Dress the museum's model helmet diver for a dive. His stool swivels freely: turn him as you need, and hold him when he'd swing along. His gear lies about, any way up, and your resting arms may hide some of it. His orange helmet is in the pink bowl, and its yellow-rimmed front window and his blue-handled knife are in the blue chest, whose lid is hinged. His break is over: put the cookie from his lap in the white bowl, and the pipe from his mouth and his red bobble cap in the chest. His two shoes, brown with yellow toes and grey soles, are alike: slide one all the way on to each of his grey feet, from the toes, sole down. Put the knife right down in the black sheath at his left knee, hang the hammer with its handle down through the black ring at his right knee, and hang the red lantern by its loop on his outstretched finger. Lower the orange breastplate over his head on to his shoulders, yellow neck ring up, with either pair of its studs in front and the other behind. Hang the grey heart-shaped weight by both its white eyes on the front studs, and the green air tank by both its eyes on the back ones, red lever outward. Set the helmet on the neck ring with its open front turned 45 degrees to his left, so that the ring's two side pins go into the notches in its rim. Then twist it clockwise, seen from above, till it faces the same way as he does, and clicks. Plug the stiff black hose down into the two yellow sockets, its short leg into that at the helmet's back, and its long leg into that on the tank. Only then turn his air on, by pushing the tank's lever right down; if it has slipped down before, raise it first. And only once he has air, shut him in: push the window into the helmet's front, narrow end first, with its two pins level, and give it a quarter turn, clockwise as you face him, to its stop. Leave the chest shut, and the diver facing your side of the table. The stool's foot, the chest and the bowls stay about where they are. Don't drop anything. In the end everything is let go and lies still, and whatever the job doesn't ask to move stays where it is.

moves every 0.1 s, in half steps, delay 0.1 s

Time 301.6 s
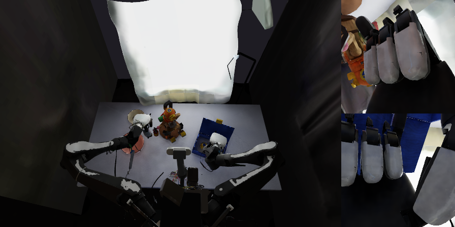C557 R554780374450577539439500421047 L465762392565576501498500600044

R481512509500500500495
R486512509500500500495
R485512511
R488510508
R489510506500500500495
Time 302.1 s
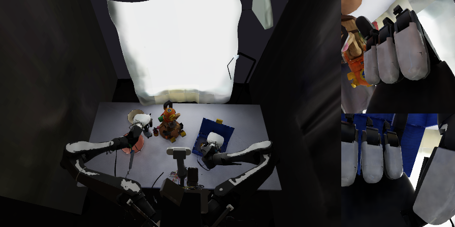C557 R551783376450577540439500421043 L465762392565576501498500600044

R490512505500500500495
R490514505
R493512502
R497506500
hold
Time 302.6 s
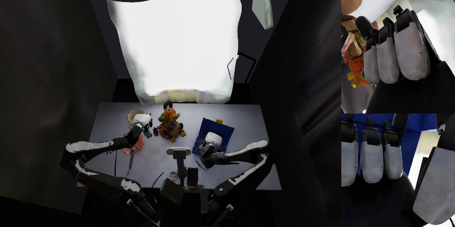C557 R549785377449577539439500421039 L465762392565576501498500600044

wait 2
R500504500
R500506500
R500508500
R500508500
R500510500
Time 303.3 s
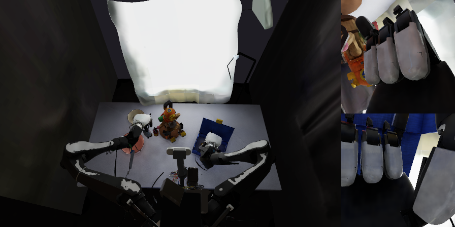C557 R549786377450577540438500421039 L465762392565576501498500600044

R499510499
R499510499
R497508500
R497504500
hold
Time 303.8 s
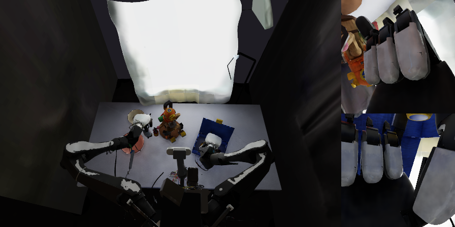C557 R549788377450577540438500421039 L465762392565576501498500600044

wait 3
R500498500
R500496500
R500496500500500500463
R500496500500500500463
R500498500500500500465
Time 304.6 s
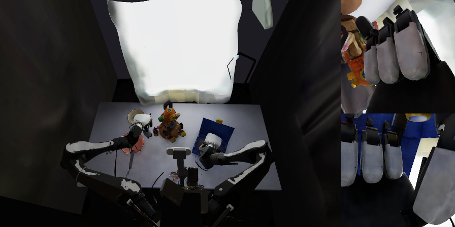C557 R549788377450577540438500421038 L465762392565576501498500600044

R500498500500500500465
R500498500500500500465
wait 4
R500500500500500500514
R500500500500500500509
R500500500500500500507
hold
hold
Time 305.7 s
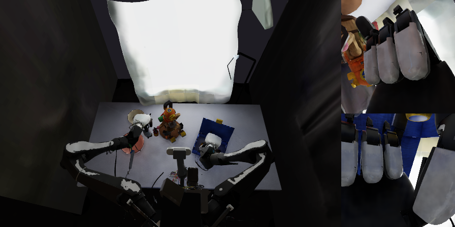C557 R549788377450577540438500421039 L465762392565576501498500600044

hold
R500496500
R500492500
R500494500
hold
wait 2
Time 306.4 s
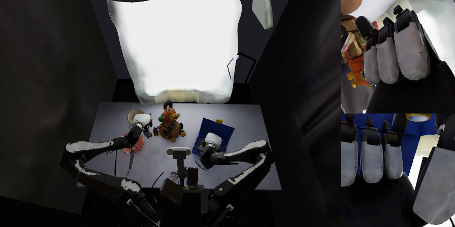C557 R549787377450577540439501421039 L465762392565576501498500600044

R500500500499500501509
R500500500499500501509
R500500500500500500508
R500500500500500500506
R499500499500500500506
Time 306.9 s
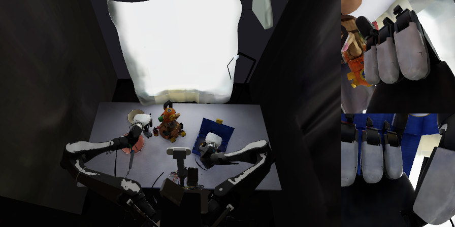C557 R549786377450577540438500421042 L465762392565576501498500600044

R499500499500500500505
R499500499500500500505
R500500500500500500505
R500500500500500500505
R500500500500500500460
R500500500500500500460
R500500500500500500468
R500500500500500500478
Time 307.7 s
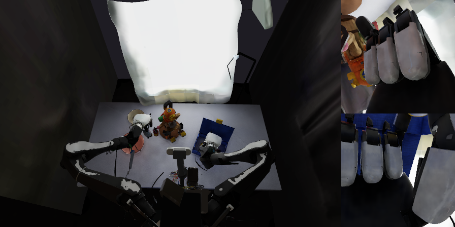C557 R549786377449577540439500421025 L465762392565576501498500600044

R500500500500500500478
R500500500500500500478
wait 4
R500486500
R500470500
R499474501
R502486504
R501496501
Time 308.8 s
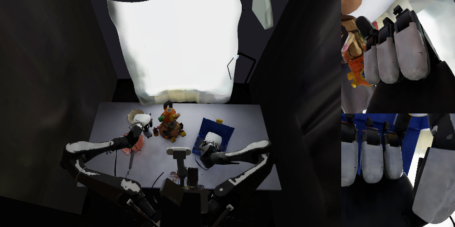C557 R549783377449577539439499421025 L465762392565576501498500600044

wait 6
R500482500 L499478499502496486500
R500464497 L498456496504494469500
R498442496 L494446486503496467505
R498430493 L486448479503496473505
R488426495502506515490 L506452464500498470508
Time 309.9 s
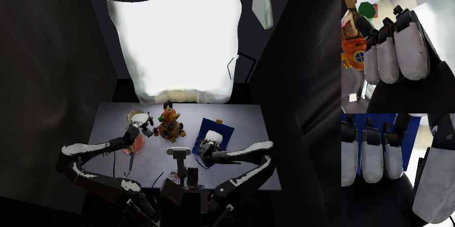C557 R548776376450577538439500421025 L468754390581558504494501600044

R481426496504512528490 L522462452499500472507
R489448500502510521490 L517478464499500483507
R489454498502508521490 L525484464499502486508
R484450494501510525490 L539480460499502477508
R484454494501508523490 L540482463498502479507
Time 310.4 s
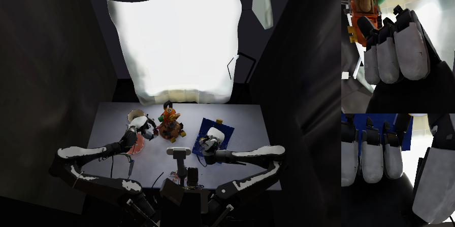C557 R544761374439566544433488426025 L475745380593535505493504600050

R483448492502508527490 L548488463499504477508
R480444487503510532490 L557484465503504470507
R487456491502508524490 L543492471502504480506
R487452488502508524490 L549502474502508477508
R478444482503510532490 L559500481504508469508
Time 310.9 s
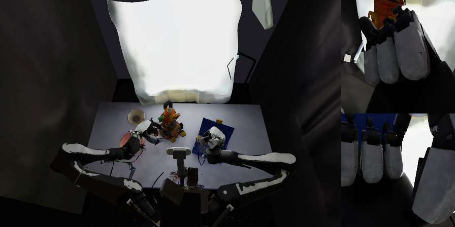C557 R541751372431553549432476431025 L485742374598517504495504600053

R472434477503510538490 L566508482510508466509
R474434476502510540490 L569512482508508464508
R475434474502510540490 L567516483508508464508
R476436473503508538490 L567516483510508463507
R487460482502504524490 L548514487506506476506
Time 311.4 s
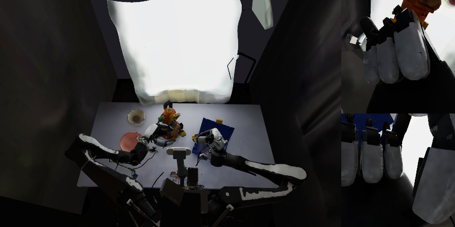C557 R534737367422529556438455436025 L498742372599488499500496600059

R497482494502502510490 L545514484503504479505
R503496500 L545508487503504476505
L541506491506502476500
L540510486505504480500
L533508487504502484500
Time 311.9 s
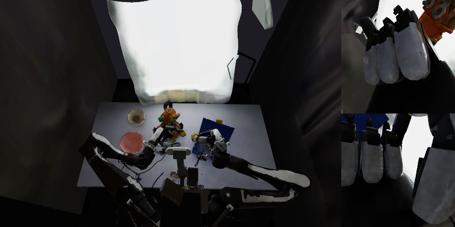C557 R533733365421522557440451436025 L509743369595468495502490599060

L526506489502500486500
L521504489502500489500
L519504491502502491500
L518504492501502493500
L517502494501500490500
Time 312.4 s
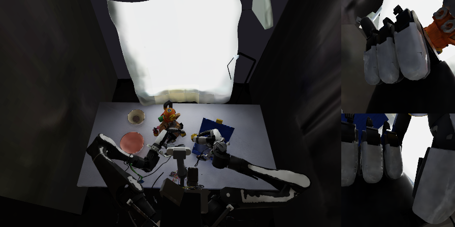C557 R533733365421522557440451436025 L513743368592461494501488599060

L514500494502500491500
L510502495
L504502498
hold
hold
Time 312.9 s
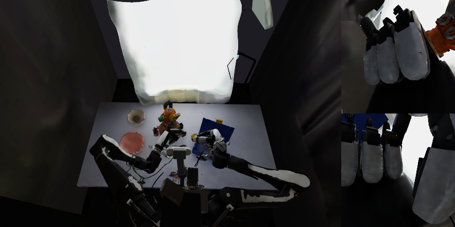C557 R533733365421522557440451436025 L515744367590457494501487599060

hold
L521490501499504499500
L538482503499508499500
L534482501499508499500
L528486499
L527490498
L527488495
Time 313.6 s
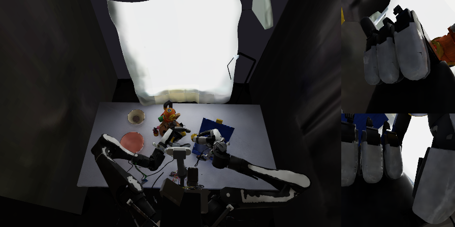C557 R533733365421522557440451436025 L521740368590457490504486599060

L522488493
L515492495
L514494497
L514494497
L517494497
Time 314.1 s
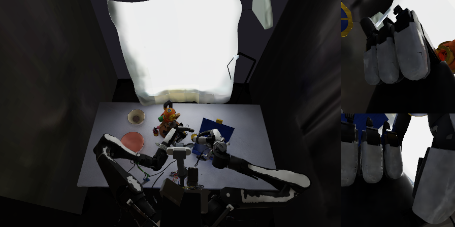C557 R533733365421522557440451436025 L525738367590457490504487599060

L517492497
L511494497
L506496497
hold
L501500499500500500460
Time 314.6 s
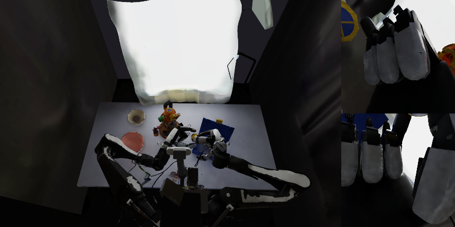C557 R533733365421522557440451436025 L528737367589456490505487599060

L501500499500500500460
L501500499500500500460
L500500500500500500464
L500500500500500500464
L500500500500500500464
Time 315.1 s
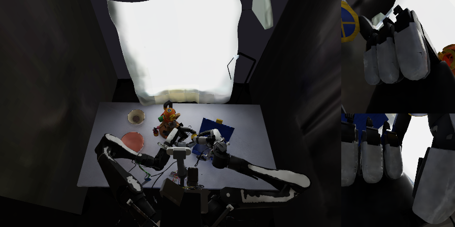C557 R533733365421522557440451436025 L528737367589456490505487599041

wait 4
R500500500500500500526
R500500500500500500526
R500500500500500500522
R500500500500500500513
R500500500500500500509
